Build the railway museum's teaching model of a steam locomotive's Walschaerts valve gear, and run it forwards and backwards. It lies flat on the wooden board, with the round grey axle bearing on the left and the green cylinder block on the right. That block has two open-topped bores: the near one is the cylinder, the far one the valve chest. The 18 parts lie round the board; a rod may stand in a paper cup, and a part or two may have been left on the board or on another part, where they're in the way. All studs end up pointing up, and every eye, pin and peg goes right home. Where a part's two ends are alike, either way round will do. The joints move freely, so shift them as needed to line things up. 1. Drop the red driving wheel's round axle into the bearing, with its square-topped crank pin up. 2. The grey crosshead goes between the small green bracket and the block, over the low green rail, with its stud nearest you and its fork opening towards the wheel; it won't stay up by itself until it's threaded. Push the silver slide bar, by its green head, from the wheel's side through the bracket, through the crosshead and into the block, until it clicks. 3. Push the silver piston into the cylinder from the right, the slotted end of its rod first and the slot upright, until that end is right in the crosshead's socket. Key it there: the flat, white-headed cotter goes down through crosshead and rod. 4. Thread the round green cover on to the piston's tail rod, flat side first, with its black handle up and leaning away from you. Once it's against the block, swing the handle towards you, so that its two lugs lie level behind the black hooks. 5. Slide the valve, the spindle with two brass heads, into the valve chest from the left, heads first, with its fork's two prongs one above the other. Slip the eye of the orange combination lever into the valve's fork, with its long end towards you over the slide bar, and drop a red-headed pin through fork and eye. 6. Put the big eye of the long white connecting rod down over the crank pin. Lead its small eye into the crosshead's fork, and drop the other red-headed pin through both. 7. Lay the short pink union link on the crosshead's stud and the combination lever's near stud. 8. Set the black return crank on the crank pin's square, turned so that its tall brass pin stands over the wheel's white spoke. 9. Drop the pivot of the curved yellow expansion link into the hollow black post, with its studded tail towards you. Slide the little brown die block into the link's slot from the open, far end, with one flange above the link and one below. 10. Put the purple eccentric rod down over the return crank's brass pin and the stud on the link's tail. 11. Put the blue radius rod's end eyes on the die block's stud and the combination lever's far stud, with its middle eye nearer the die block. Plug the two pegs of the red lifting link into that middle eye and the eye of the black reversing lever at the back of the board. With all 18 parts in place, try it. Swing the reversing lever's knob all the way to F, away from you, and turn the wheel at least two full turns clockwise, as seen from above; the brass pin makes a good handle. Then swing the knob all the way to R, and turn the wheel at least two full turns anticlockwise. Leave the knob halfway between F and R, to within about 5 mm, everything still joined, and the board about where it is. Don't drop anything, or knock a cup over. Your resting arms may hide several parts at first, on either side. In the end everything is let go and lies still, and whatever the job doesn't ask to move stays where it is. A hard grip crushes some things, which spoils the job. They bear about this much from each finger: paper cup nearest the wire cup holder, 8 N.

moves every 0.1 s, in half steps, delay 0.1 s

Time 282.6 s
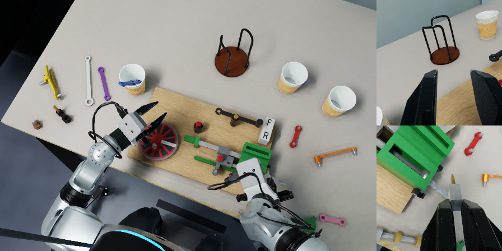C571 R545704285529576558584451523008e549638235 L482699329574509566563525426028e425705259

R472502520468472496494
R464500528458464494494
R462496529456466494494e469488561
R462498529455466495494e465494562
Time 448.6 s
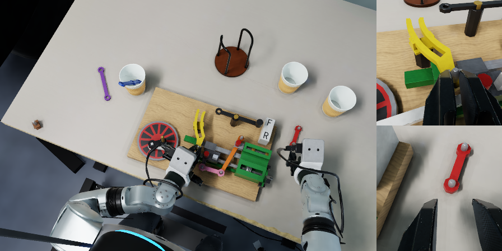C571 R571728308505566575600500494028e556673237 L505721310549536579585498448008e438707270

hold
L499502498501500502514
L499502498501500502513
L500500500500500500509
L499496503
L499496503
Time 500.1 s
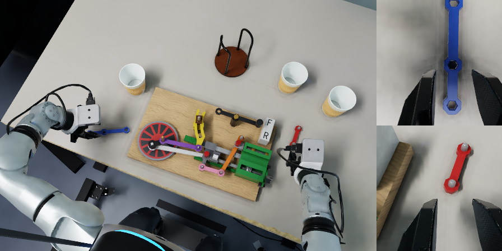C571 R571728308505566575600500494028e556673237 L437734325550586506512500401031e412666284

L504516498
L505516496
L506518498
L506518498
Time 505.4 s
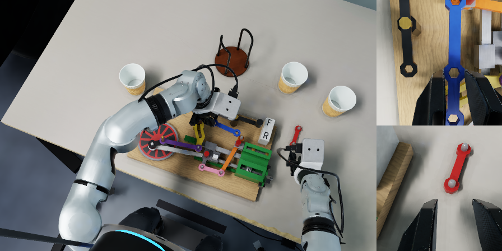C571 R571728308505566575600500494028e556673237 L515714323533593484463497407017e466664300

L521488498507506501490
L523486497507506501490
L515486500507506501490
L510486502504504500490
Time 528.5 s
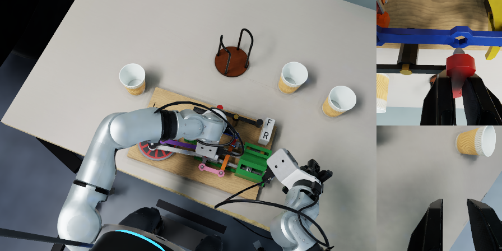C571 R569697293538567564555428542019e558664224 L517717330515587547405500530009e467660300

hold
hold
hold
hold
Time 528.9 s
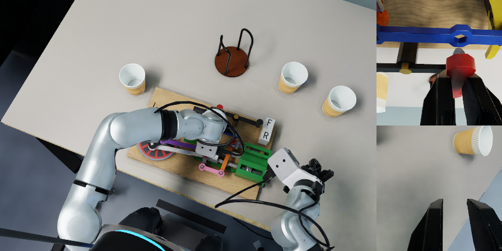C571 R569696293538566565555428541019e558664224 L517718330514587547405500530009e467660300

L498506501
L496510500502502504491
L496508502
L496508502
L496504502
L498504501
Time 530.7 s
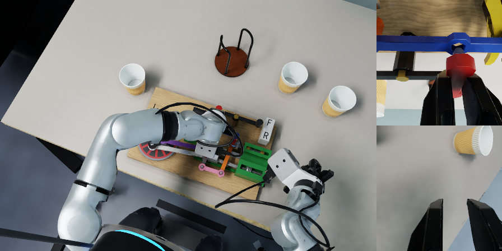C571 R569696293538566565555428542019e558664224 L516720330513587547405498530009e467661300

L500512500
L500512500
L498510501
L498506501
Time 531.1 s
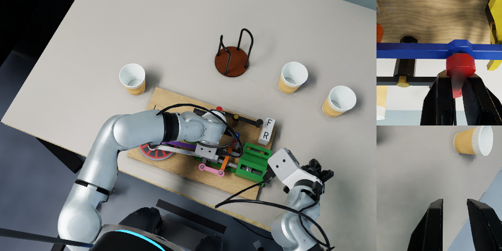C571 R569696293538566565555428542019e558664224 L517721330514587547405499531009e468662300

L498504501
hold
hold
R481514521507506523515 L498502501500500500516
R462526540514510544515 L498502501500500500516
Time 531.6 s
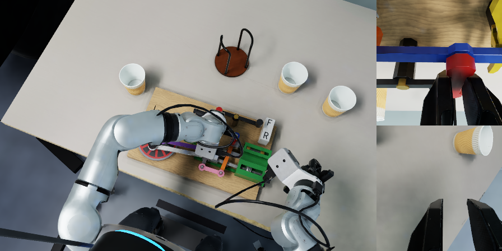C571 R568697294536567565558429541026e557666226 L516722330514587547405499531012e468662300

R452532552518514560508 L497486493500500500512
R456528551521516561500 L498468484
R455526553521514561500 L491446473493496494500
R453526554521514561500 L490434465484488487500
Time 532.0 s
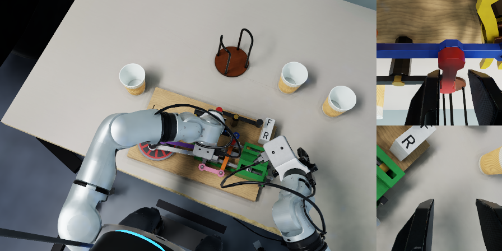C571 R557706304513569571586457527034e555678233 L514716329513587547404499528024e463659301

R452522557523514560500 L478434468470476480500
R452524557523514560500 L474436468461466473500
R452522557522514558500 L470444474454458467500
R450522557523514560500 L471452471450458464500
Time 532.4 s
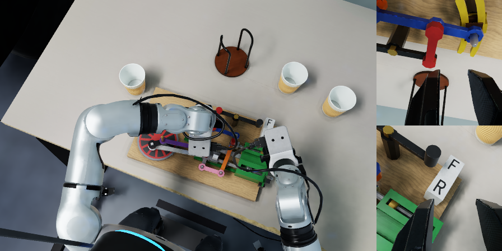C571 R550711313498563577598485516034e552687237 L507708326516593533401514508024e455655302

R469510539516508539500 L471466471450456464500
R486498519509502516500 L469478472449456465500
R494490507 L469486472449456465500
R489492505 L470488474450456462500
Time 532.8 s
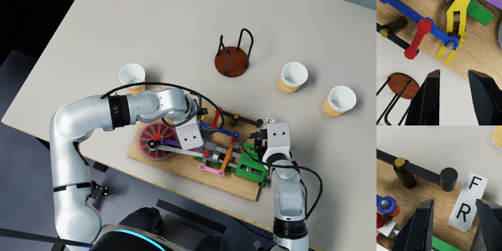C571 R547714317492558581600500510034e548692239 L499705323527596511409529471024e442655301

R489492505 L472486475452456462500
R489490505 L473486477452456463500
R489492505 L473486477452456463500
R490496502 L472486479452456462500
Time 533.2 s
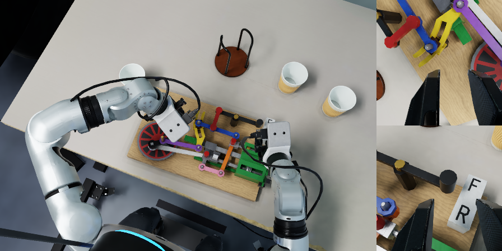C571 R546713317491557582599500511034e548692240 L491705320544590495429531437024e430657298

R494500500 L472488479452456462500
R496500502 L473492481452456462500
L473504481453456461500
L472516484453454461500
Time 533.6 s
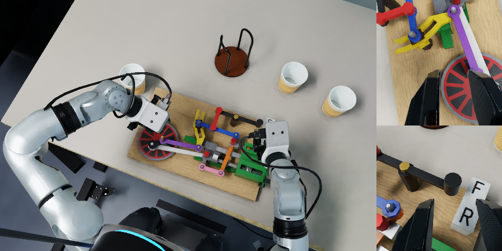C571 R545713317490557582599500512034e548692240 L482708317565575486462517409024e420660292

L472530486453454461500
L469542489453454461500
L481526497471468473500
L495500504491484484500
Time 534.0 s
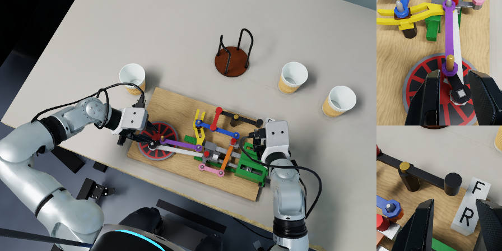C571 R545713317490557582599500512034e548692240 L477715314580559488486499401024e416662288

L506488504501496493500
L503492501
L504494500
L504494498
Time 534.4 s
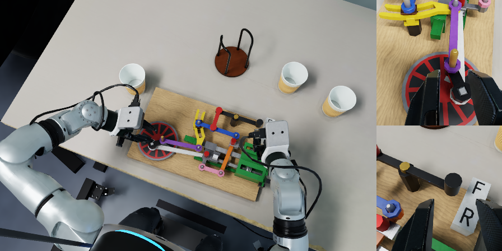C571 R545713318490557582599500512034e548692240 L477715315580558489487499401024e416663288

L502494499
L502496499
hold
hold
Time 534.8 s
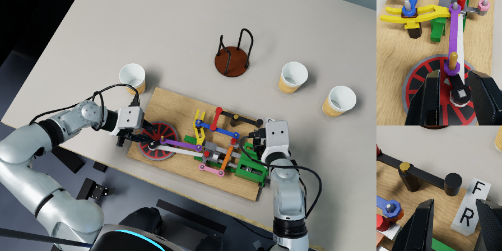C571 R545713318490557582599500512034e548692240 L477714315581557489487499401024e416663288

hold
R498508512 L513504499
R498514522 L523510497
R502518525 L526512494
R506514515 L516508496
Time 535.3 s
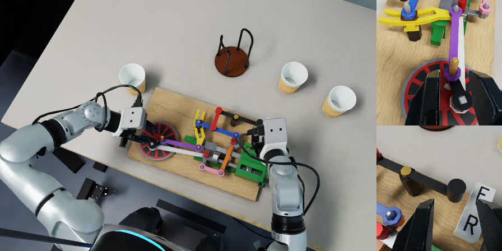C571 R545715321490557582599501512034e547692242 L480715314582557489488499401024e416664289

R503512512 L512508497499502503500
R501510513 L513510499
R499510513 L514512498
R501510513 L511512500
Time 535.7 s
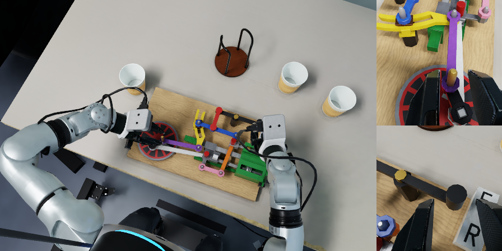C571 R545717323490557582599501512034e546692244 L483716313582557488487498401024e418665290

R501508508 L506508500
R502506510 L506508500
R500508511 L510510498
R499506509 L508510499
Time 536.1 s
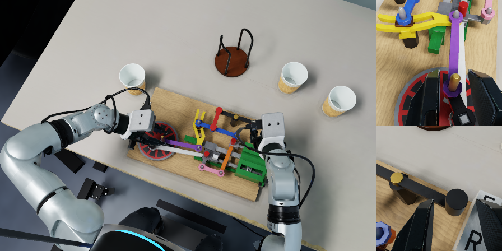C571 R544718325490557582599501512034e545692245 L484717313582557488487498401024e418666290

R502504504501498497490 L503506501503500501490
R503500501501498497490 L500504500503500501490
R500498500501500497494 L500502500501502502495
R504498498 L499504498
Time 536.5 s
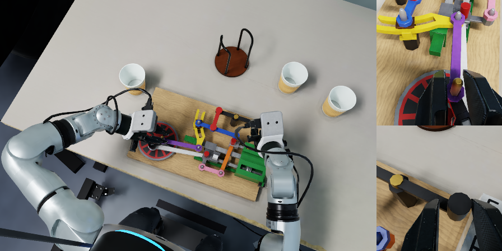C571 R544718325489557582599500513024e545692246 L485718314582556489488498401015e419666291

L499504498
L499504498
R502500499500500500476 L499502498500500500492
R502500499500500500476 L500500500500500500492
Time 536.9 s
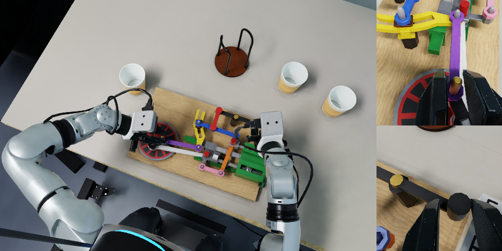C571 R545718325491557582599499512017e545692246 L485718313581557488487498401009e419666291

R500500500501498502484
R500500500501500502484
R500500500500500500484
hold
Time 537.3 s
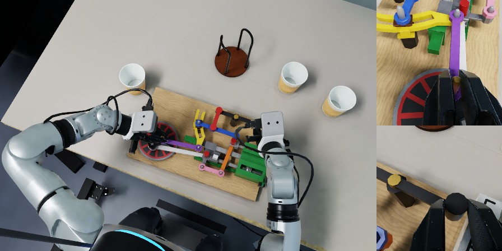C571 R545718325490557582599500512017e546692246 L485718313581557488487498401008e419666291

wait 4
R501500508500484500490
R502500514500470500490
R504502514499472498490
R504502514501474497490
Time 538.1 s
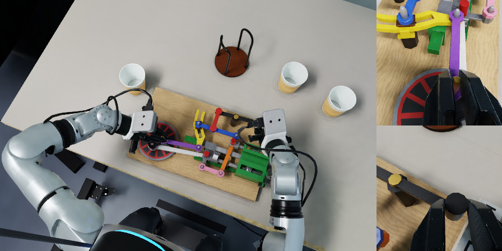C571 R545718327479557580597500525017e546688248 L485718313581557488487498401008e419666291

R502502514501472497490
R502502514499472498490
R502502514499474498490
R501502513501478497490
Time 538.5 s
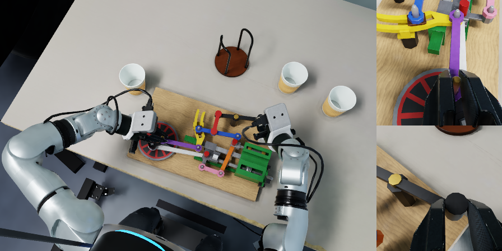C571 R545718329468557576592500539017e546685252 L485718313581557488487498401008e419666291

R501502508502486499490
R502502504502494499490
R501500502499498498514
R501500502499500498512
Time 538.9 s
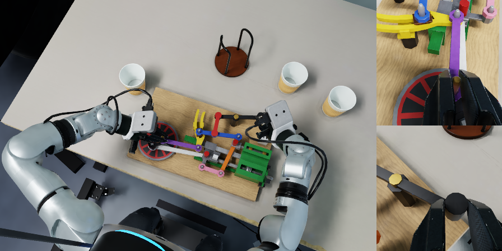C571 R545718330463556574590500545018e544683255 L485718313581557488487498401008e419666291

R501500502499500498509
hold
hold
hold
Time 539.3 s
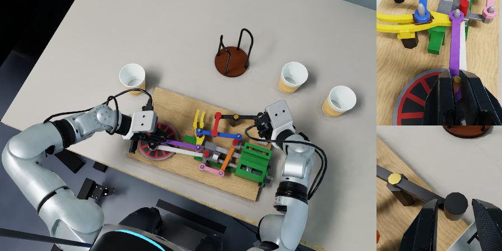C571 R545718330463557574590500545027e544683255 L485718313581557488487498401008e419666291

hold
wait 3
L498500494
L493500488
L485500485
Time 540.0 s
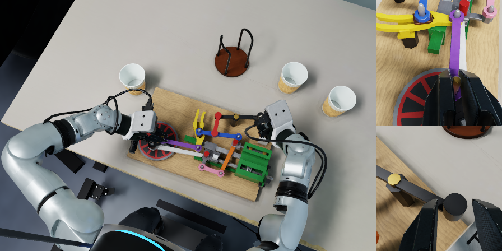C571 R545718330463557574590500545027e544683255 L484718313581557489487499401008e418666290

L480502482
L471506488
L464506496
L463506509
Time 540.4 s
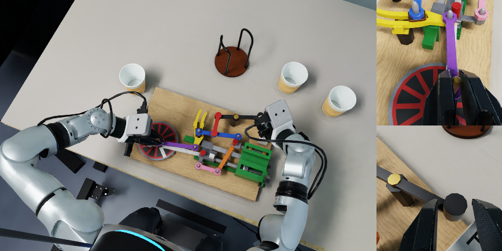C571 R545718330463557574590500545027e544683255 L480717311582556488486499401008e417665289

L464506522
L476506532
L486506540
L502504542
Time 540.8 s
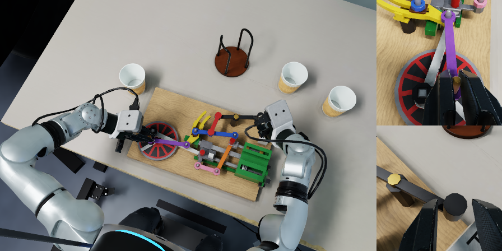C571 R545718330463557574590500545027e544683255 L476718316581557486484499401008e417666289

L514504544501492502500
L528504525
L533502512
L536504498
